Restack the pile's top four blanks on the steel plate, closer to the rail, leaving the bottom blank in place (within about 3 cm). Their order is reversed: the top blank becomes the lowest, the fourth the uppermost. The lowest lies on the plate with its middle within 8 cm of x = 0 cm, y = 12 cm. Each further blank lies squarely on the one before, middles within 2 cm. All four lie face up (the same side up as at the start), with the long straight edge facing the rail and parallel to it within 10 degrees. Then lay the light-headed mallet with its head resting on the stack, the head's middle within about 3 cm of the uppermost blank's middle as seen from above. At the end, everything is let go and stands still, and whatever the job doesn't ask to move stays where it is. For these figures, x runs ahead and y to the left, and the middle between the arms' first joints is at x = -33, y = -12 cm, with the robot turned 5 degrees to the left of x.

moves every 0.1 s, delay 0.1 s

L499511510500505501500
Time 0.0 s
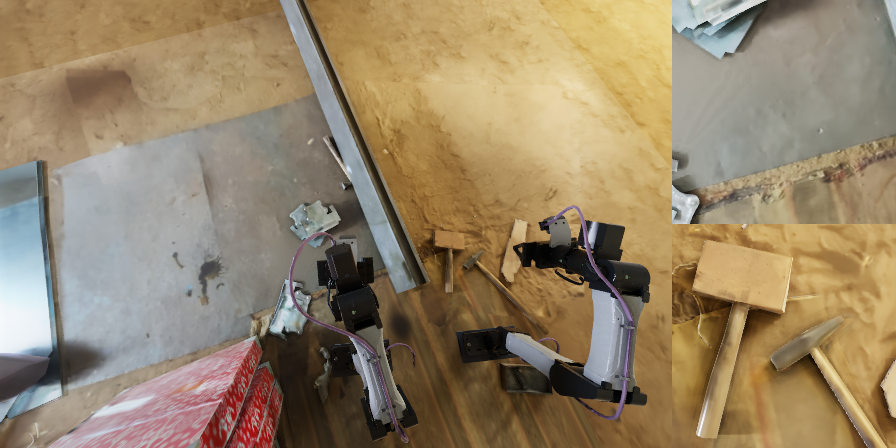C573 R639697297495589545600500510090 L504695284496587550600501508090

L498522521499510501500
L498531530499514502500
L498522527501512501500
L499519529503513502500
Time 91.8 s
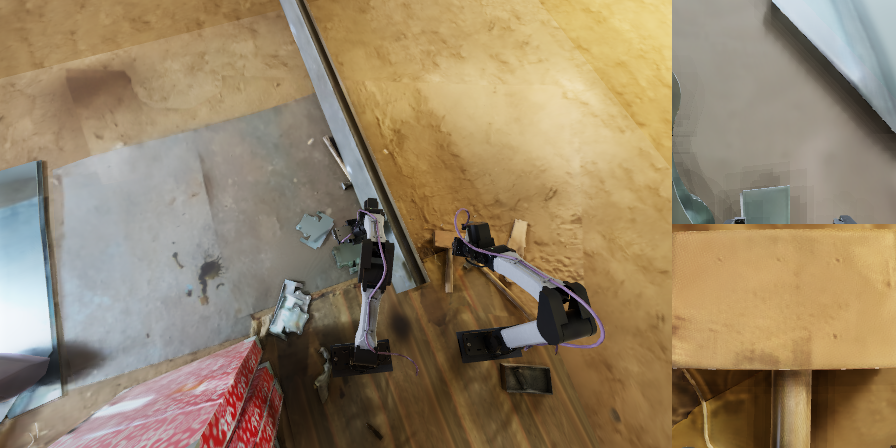C573 R620768314505593536599500488049 L504788326439579493470485594022

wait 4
R500512496498500501500 L500493500
R499524492496500501500 L500487501
R499534488495500501500 L499472501
R499537487495500501500 L499457501
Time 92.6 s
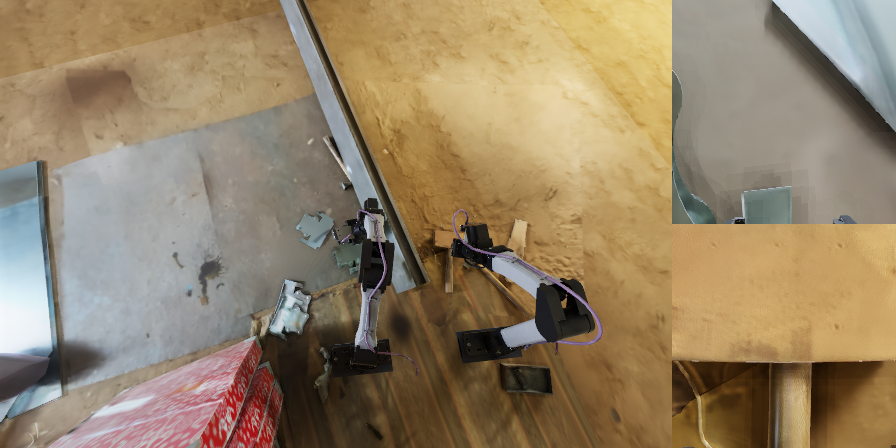C573 R620773312505594533599499488049 L503788326439579493470486594022

R498523495 L499457503
R497519499500500502500 L492451498503502498500
R496518501500501503500 L484451490503504495500
R496521498 L480456483502505494500
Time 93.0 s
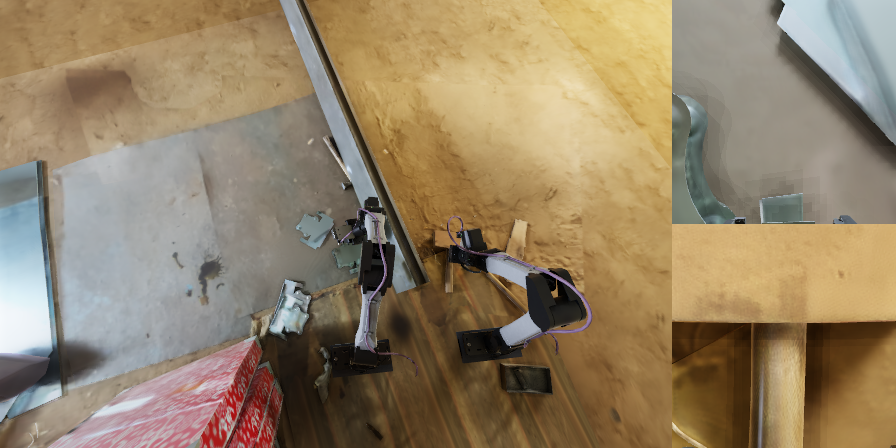C573 R621782308505596527599498489049 L503782323439579491471489595022

R497521497499501502500 L476463481503505491500
R498519498499501502500 L477471482503507490500
R497517502 L478475479503508488500
R497511503 L487480492504507491500
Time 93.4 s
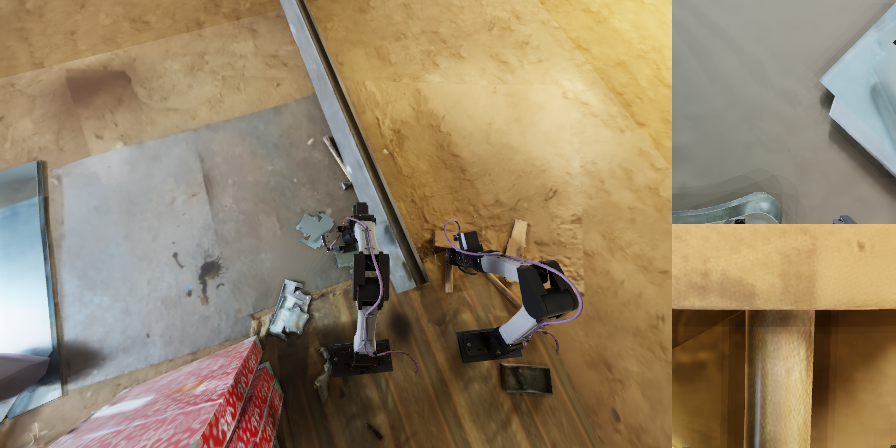C573 R621789306504597524599498489049 L494773312443582490475494597022

R498510505 L487479493505507491500
R499510506 L485479491505508490500
R499513506 L481477480504509489500
R499509505 L484478490505506491500
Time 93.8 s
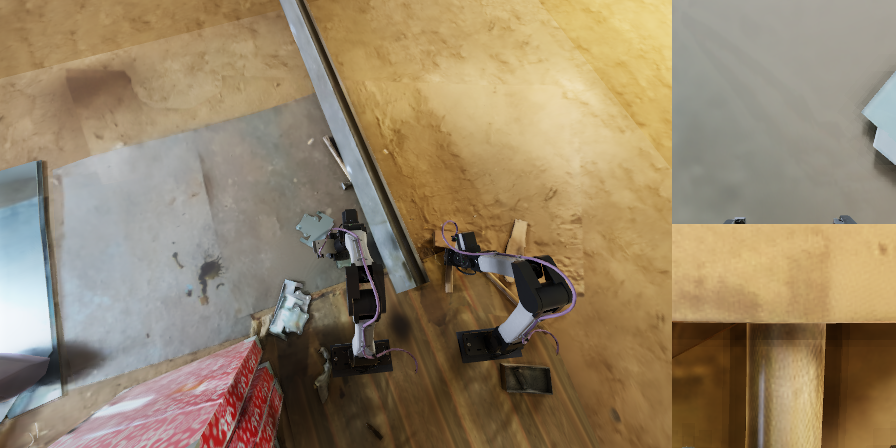C573 R620793307504597524599499489049 L488770304449586491480498598022

R499506506 L484477492506507491500
R499505508 L484479490505509491500
R499507508 L482479479503510489500
R499507507 L476475477504509489500
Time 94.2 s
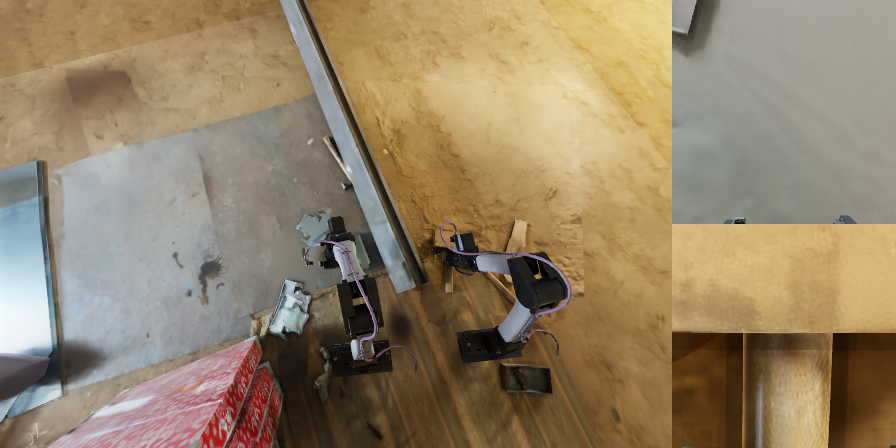C573 R620796307504597524599499489049 L482766296456590493485501599022

R498506508 L476474479504510490500
R498504510 L480476481504511490500
R498502510 L488481489504510492500
R498500510 L491484490504509493500
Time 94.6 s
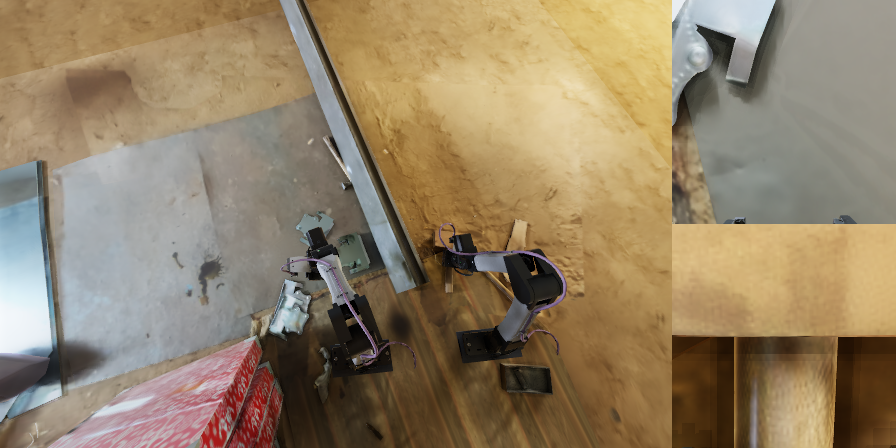C573 R620798306504597523599499489049 L473760286464593494490502599022

R498500510 L493485492503508493500
R498500509 L493485491504507494500
R499500507 L492484493504505495500
R500500505 L494484496505505496500
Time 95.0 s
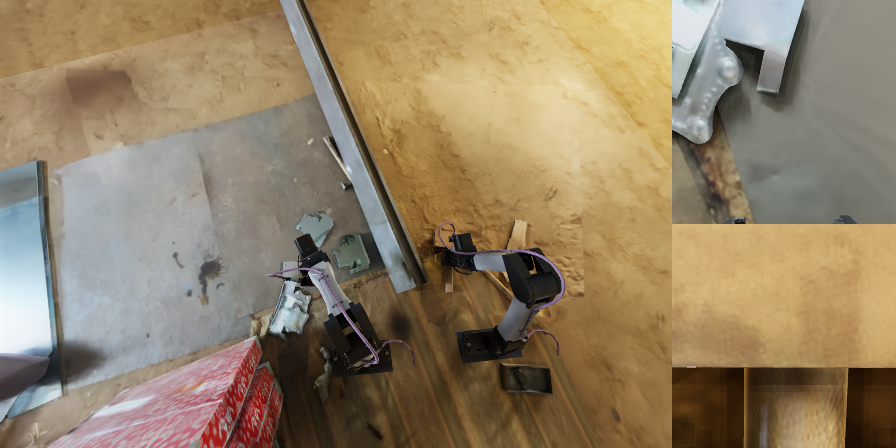C573 R620799308503597524599499489049 L470759281470595494496505600022

R500500504 L496485498505504497500
R500501504 L496485499505503497500
R500500504 L496485499505503498500
R500500503 L495485500505502498500
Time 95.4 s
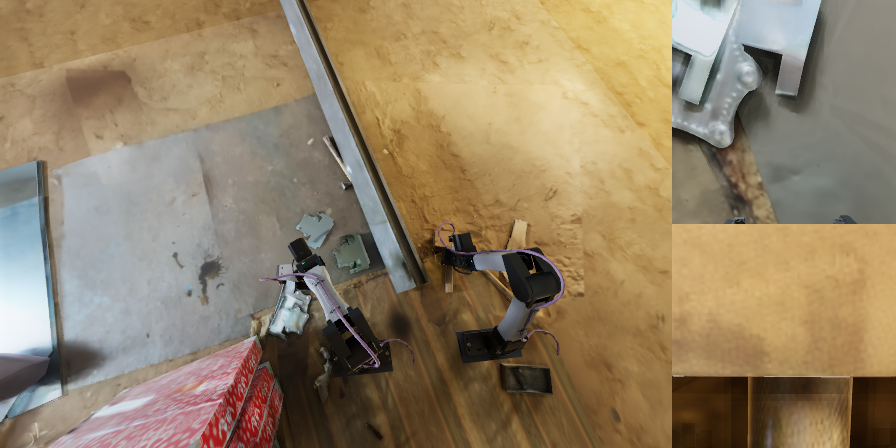C573 R620799308503597525599500489049 L468758278473596494499506600022

R501500502 L495485501506502498500
L496485503506502499500
L497485506507501500500
L498485508507501501500
